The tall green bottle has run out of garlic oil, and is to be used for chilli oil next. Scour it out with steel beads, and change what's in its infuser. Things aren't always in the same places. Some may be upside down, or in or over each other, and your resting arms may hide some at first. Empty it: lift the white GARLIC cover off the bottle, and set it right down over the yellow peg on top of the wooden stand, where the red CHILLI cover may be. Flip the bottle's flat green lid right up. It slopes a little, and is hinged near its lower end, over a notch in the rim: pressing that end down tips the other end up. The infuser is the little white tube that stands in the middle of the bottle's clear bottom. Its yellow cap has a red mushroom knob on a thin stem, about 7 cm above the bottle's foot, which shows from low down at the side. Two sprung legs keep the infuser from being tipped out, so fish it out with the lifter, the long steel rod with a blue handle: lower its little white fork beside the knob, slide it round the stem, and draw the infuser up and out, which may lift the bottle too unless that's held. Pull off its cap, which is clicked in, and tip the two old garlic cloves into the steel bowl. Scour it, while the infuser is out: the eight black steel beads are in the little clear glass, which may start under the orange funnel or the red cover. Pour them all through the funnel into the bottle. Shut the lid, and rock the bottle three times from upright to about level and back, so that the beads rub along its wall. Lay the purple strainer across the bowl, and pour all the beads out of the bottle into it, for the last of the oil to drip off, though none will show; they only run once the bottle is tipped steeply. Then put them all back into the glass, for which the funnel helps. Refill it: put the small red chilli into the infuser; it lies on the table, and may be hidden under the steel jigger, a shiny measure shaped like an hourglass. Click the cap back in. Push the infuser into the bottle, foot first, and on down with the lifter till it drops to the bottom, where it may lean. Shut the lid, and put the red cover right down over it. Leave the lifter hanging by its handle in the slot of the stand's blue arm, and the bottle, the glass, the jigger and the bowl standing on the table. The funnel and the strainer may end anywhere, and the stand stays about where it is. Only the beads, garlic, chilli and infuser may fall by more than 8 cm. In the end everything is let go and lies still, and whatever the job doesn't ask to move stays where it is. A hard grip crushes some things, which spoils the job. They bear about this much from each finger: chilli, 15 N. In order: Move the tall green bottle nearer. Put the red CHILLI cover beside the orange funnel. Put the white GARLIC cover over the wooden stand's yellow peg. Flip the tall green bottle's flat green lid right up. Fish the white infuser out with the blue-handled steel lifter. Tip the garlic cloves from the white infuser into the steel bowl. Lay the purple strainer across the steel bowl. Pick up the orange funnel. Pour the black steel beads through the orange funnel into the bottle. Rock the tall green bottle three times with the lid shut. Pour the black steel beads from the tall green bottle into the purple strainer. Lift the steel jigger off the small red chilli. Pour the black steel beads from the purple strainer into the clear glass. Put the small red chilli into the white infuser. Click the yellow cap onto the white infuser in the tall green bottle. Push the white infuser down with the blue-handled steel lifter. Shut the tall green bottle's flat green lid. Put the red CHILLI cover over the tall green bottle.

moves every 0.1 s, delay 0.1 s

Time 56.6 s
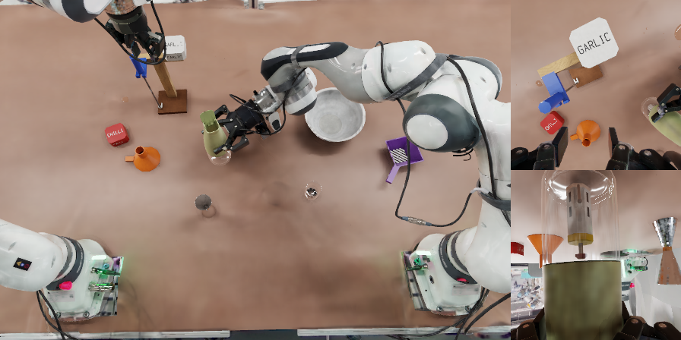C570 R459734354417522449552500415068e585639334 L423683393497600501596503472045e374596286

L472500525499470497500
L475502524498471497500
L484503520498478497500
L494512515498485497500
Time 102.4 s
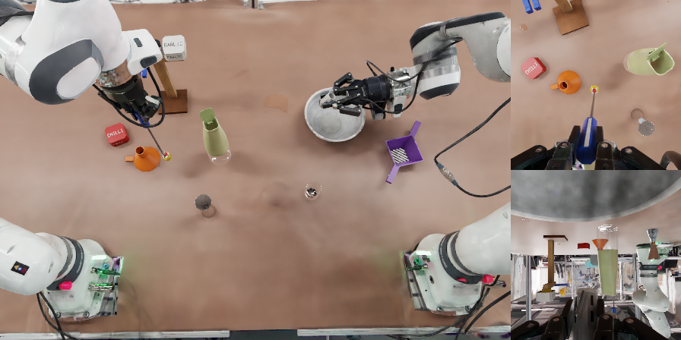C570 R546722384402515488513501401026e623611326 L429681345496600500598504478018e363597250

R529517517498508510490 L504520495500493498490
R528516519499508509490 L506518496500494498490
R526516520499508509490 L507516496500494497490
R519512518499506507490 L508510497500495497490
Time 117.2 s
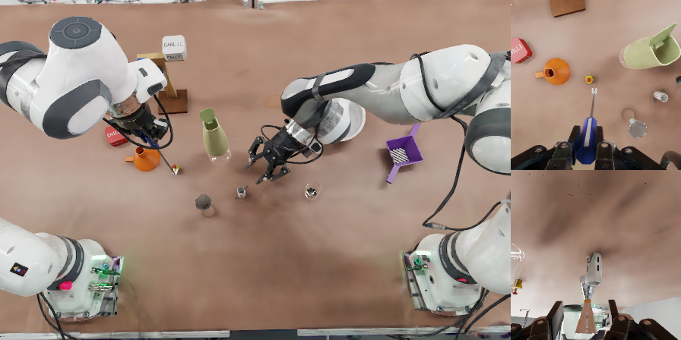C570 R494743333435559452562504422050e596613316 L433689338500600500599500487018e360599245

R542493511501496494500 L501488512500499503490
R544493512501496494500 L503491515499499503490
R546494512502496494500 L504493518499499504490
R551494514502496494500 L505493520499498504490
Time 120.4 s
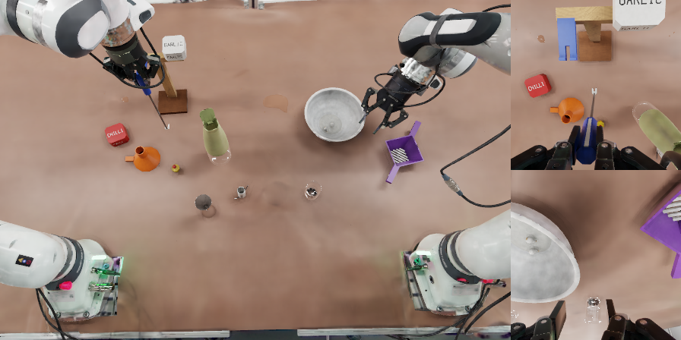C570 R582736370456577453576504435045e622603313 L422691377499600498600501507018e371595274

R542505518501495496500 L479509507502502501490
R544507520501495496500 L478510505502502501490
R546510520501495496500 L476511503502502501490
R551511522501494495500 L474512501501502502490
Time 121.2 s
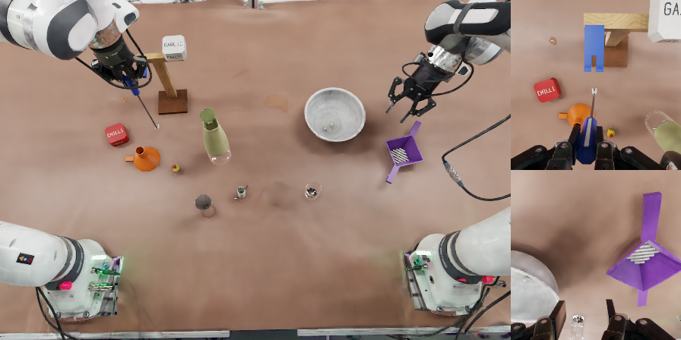C570 R603736379461580455579505439045e626605317 L412697380499600498599501511018e370595276

R544511519500494495500 L486506506502504502490
R546512519500494495500 L488506509501504501490
R548513520500494494500 L491505511501504501490
R553514522501493494500 L493505514501504501490
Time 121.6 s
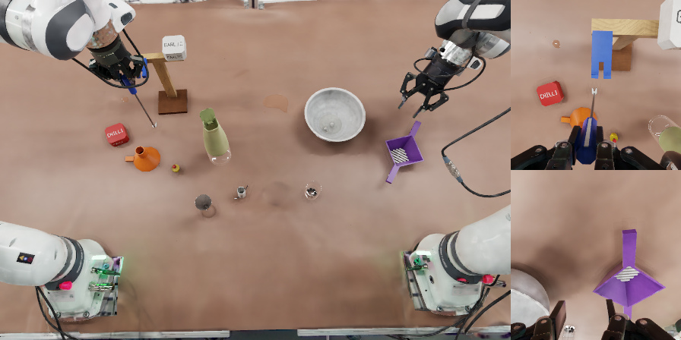C570 R614737384464582456581504442045e628606320 L410699382499600498599501512018e371595277

R545513518501494495500 L494503513501504502490
R545517517501494495500 L497501516501504502490
R544520515501493494500 L499499518501504502490
R543522515501493493500 L500498519501504501490
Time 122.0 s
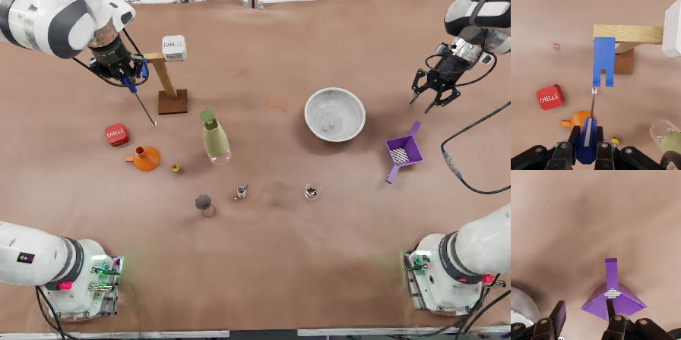C570 R624740388468584457583504445045e629609323 L410701385499600498599501512018e371595280

R539521515501493494500 L499498517501503501490
R528523510501495494500 L499498517501503502490
R520524505501496495500 L500498517501504502490
R514523501500496496500 L500497517501504502490
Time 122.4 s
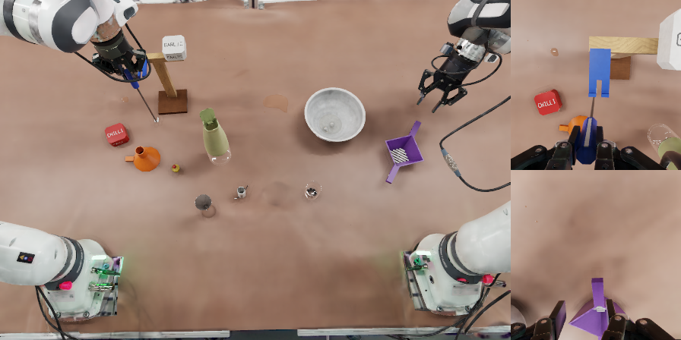C570 R630744390471585457585503447045e630611326 L410701389499600498599501512018e372595283

R511521499500496496500 L500497515501503502490
R510520498500497496500 L500497513501503502490
R509517498500497496500 L499497510501503502490
R508517498500497496500 L498496508501503502490
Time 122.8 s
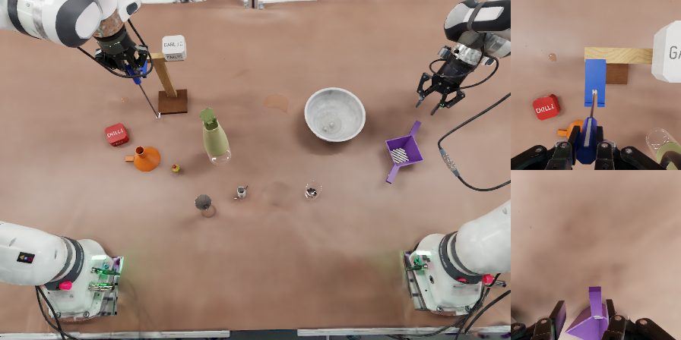C570 R630747390471586457585502448045e630612328 L411701392499600499599501511018e372596286

R508517497500497497500 L497496506501503502490
R507517497500497497500 L497496504501503502490
R508515498500497497500 L496496503500503502490
R508513499501498497500 L496496503500503502490
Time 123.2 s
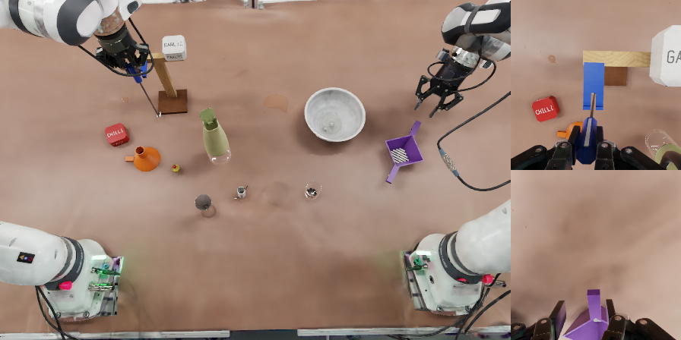C570 R630749389472585456586502448045e630612329 L411701393499600499599501511018e372596287

R508511500501498497500 L497497502500503502490
R508510501501498497500 L498498501
R508509500500498497500 L499499499
R508509501500498497500
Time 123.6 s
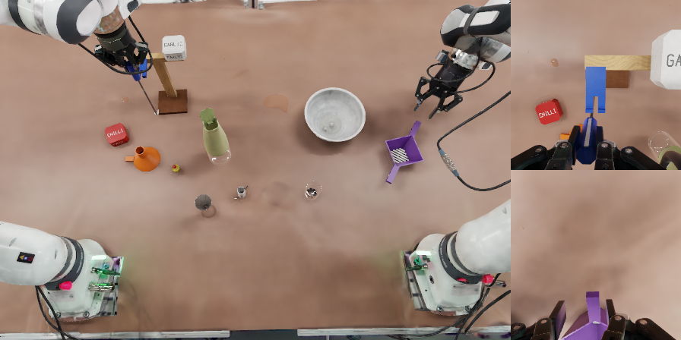C570 R630750389472586457586502448045e630613329 L411700394497600500600503509018e373596287

R507508500500498497500
R506506500500498498500
R504504500
R502501500
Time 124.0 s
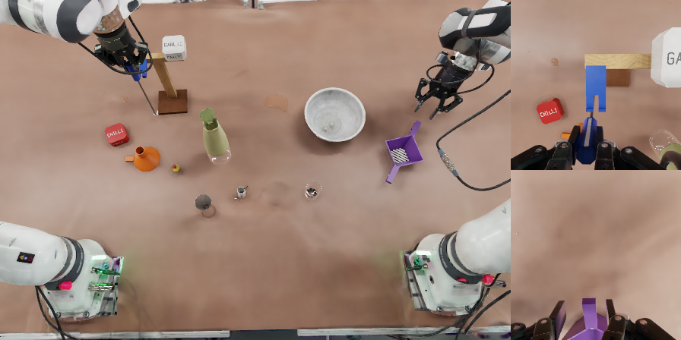C570 R632752389474586457586500450045e630613330 L411700393497600499600503508018e373596287

hold
R500498501
R500498501
R500498501
R500498501
R500498501
R500498501
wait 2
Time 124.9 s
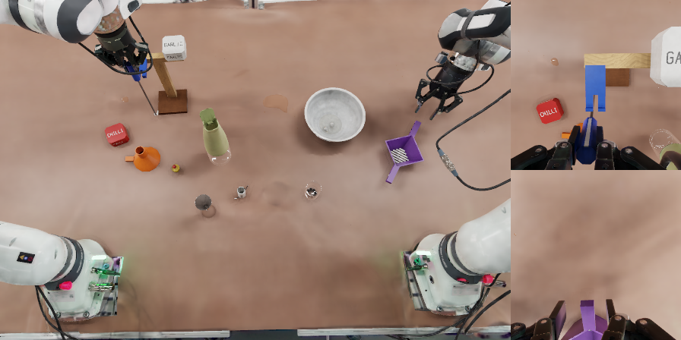C570 R632752389475586457587500450045e630614330 L411700393497600499600503508018e373596287

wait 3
L501500502
L502501504
R499498498 L503501506
R498497497 L503501508500499499490
R498496495 L504501509
R497496494 L504501510
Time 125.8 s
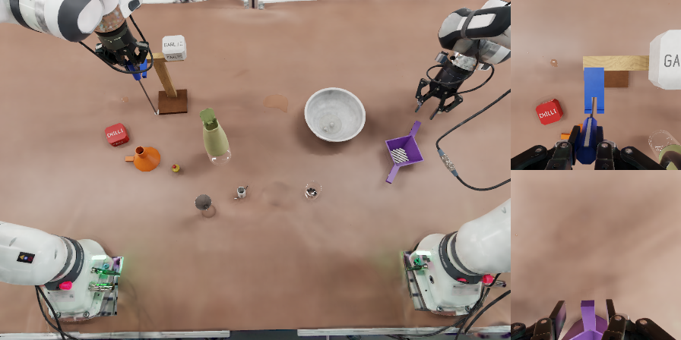C570 R632752389475587457587500450045e630613330 L411700395497600499600503508018e373597288

R496495492 L505501510
R496495490499501500500 L505501510
R496496490 L504501508
R497497491 L503501505
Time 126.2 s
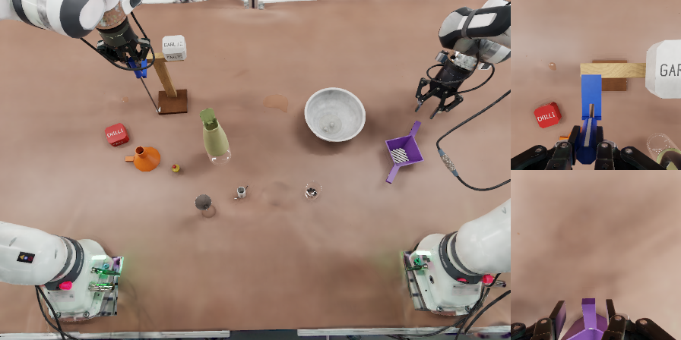C570 R632751389475586457587501450045e630613329 L412700397498600499600502509018e373597290

R497498492 L502500503
R497498492
R497498493
R498498496
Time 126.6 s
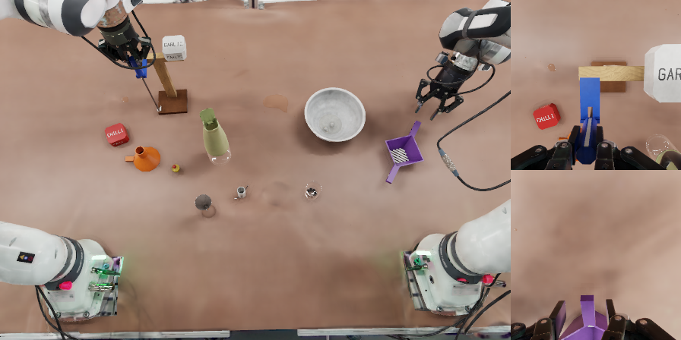C570 R631751387474586456587500450045e630612328 L412700398498600499600502509018e373597291

R499499498
hold
hold
hold
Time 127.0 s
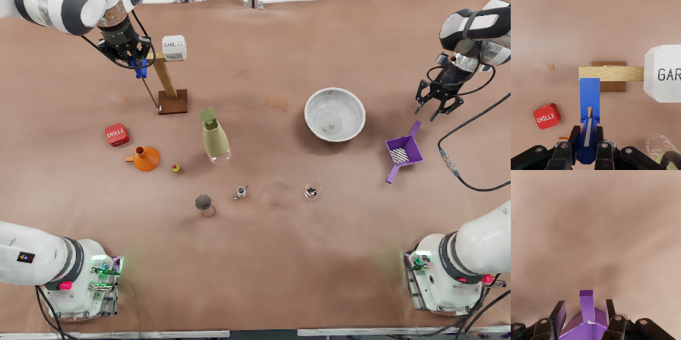C570 R631750386474586456586500450045e630612328 L412700398498600499600502509018e373597291

R501501502
R501501502
R501501502
R501501502
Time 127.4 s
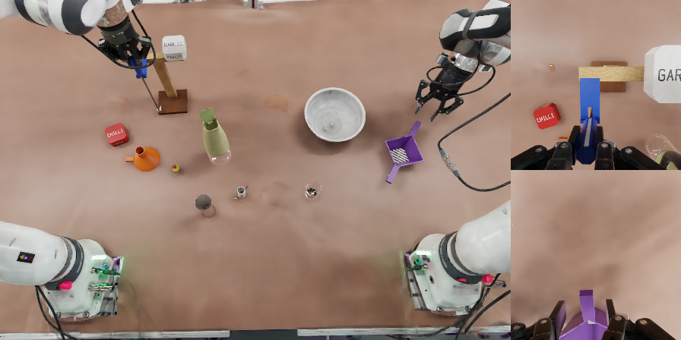C570 R631750386474586456586500449045e630612328 L412700398498600499600502509018e373597292

R501501502
R501501502
R501501502 L501500502501500499490
R501501502 L501500505
L500500507
L500501509
R499505499 L499501511
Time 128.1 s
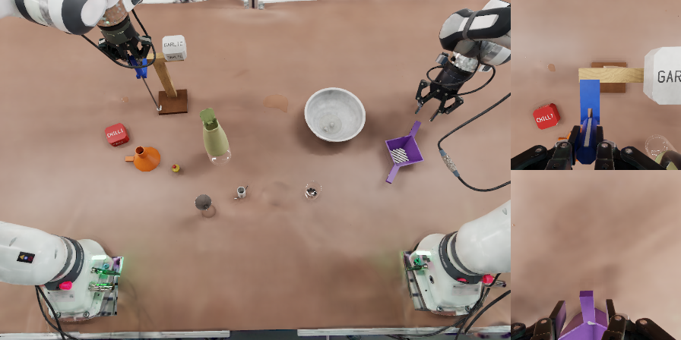C570 R631750387474586456586500449045e630612328 L413700399498600499600502509018e374598292

R498508497 L498501511501499499490
R497512496 L498501509
R496515494 L498500507
R495518492 L498502505
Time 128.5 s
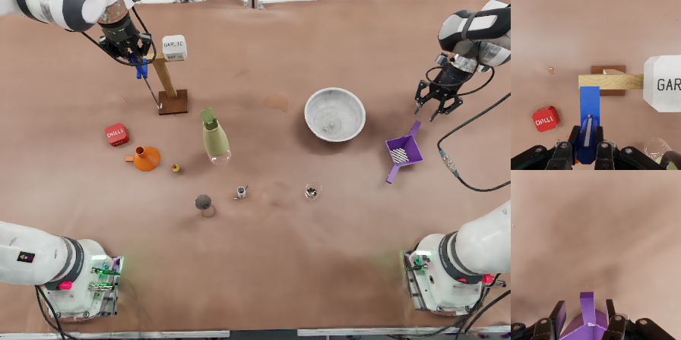C570 R631752386475587457586500449045e629612328 L412700400498600499599502510018e374598294

R495518492 L498504504
R494516493 L498505503
R494512495 L498504503
R494510495 L498505503500500499490
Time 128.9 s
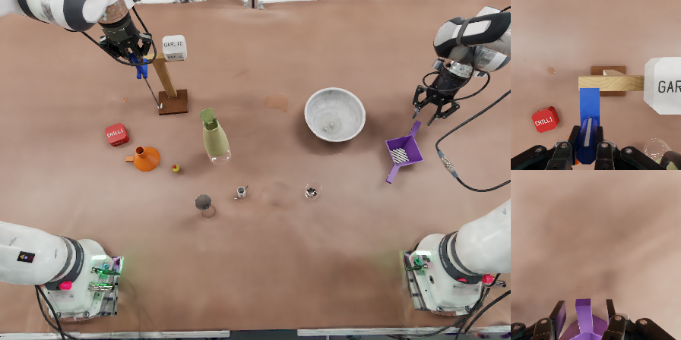C570 R631756384476587456586498450045e629613329 L412701401498600499599502510018e374598294

R493510496 L498506504
R492511495 L498507504
R492511495 L498506504
R492511496 L498504504
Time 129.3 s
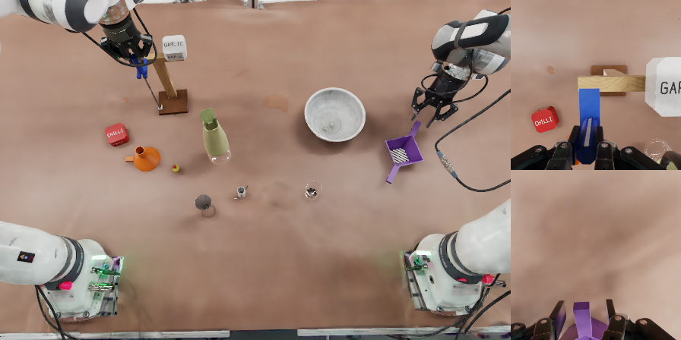C570 R630757383477587456587498450045e628613329 L412703401498600498599502510018e374598295

R493508497 L498502503
R493506498 L498501503
R493505499501502502500 L498501502
R493505499501502503500 L498501501
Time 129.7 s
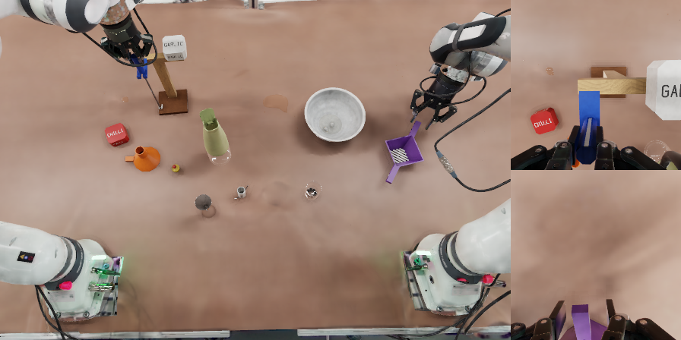C570 R630758383477587456587498450045e628614330 L412703402499600499599501510018e374599296

R493504499501502503500
R494503499
R496502499
R498502500
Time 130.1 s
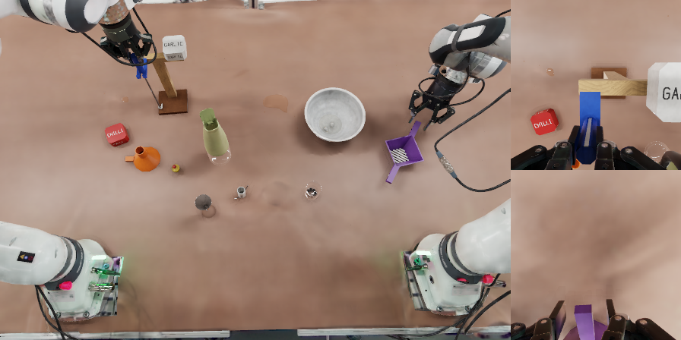C570 R628759383475587457586499448045e628614330 L412703402499600499599501511018e374599296

L501501498
L501501498
L501501498
L501501498
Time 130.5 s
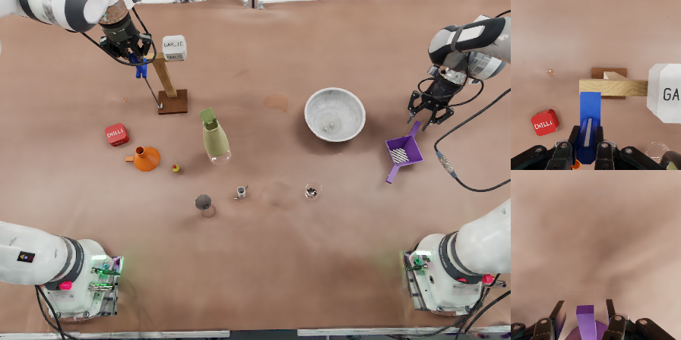C570 R628759382474586457586500449045e628614330 L412703402499600499599501510018e374599296

L501501498
L501501498
L501501498
L501501498
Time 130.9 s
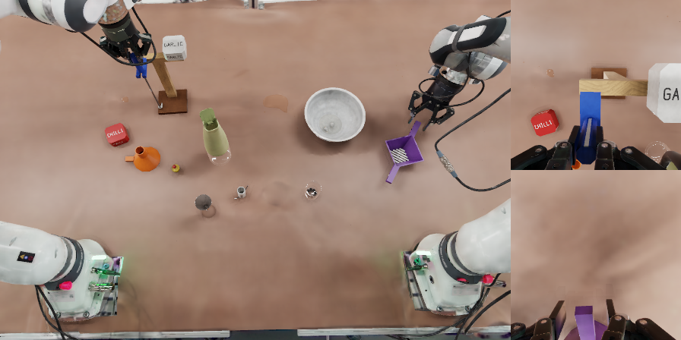C570 R628759382474586457586500449045e629614330 L412703402499600499600501510018e374599296

L501501498
R500499501500500500460 L501501498499500500525
R501499501500500499460 L501501498499500500525
R501499501500500499460 L501501498499500500525
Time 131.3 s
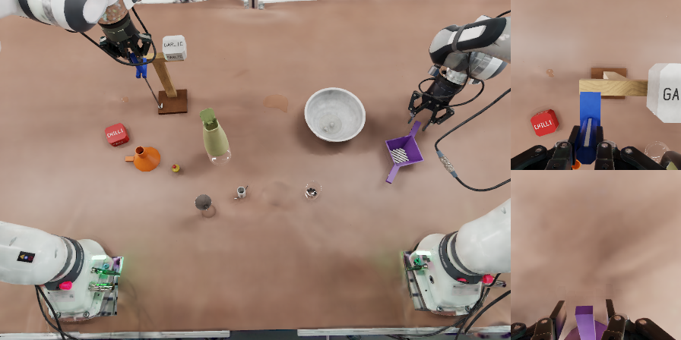C570 R628759382474586457586500449028e629614330 L412703402499600499599501510025e374599296

R501499501500500499472 L501500498499500500517
R501499500500500500481 L500498500499500501505
R500499500500500500481 L500496501
R501499500500500500481 L499496502
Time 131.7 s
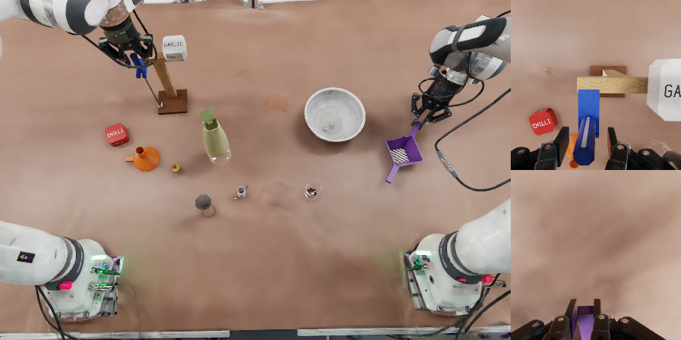C570 R628759382474586457586500449019e629614330 L412704401500600498600501510043e374599296

L499496502
L499496502
L499496501
L499498501
hold
R500476500 L499477501
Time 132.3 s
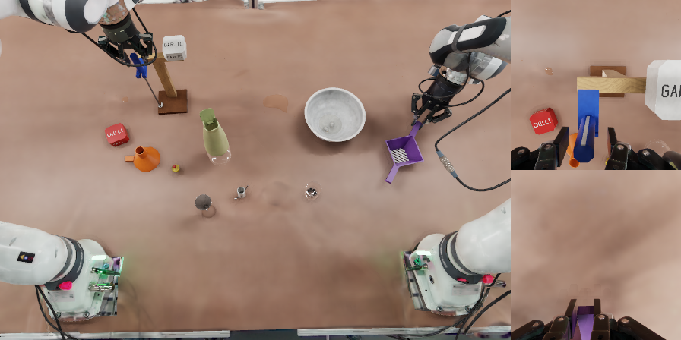C570 R628759382474586457586500449019e629613329 L412703401499600498600501510043e374598295

R500453500 L499454502
R499435500499503500490 L499443496501498500500
R499425498499506499490 L497440489502496500500
R497440496499510498490 L495470477502493500500
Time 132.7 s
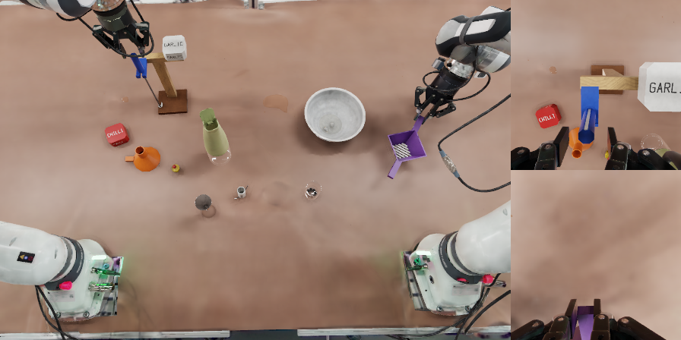C570 R628747385471586458585503447019e629609324 L412690402499600497599501510043e374598293

R494460495498513497490 L494500469501491500500
R491479492498515497490 L494526463501490499500
R491492490497513498490 L495531467500491499500
R485495493497514499490 L496535467502491499507
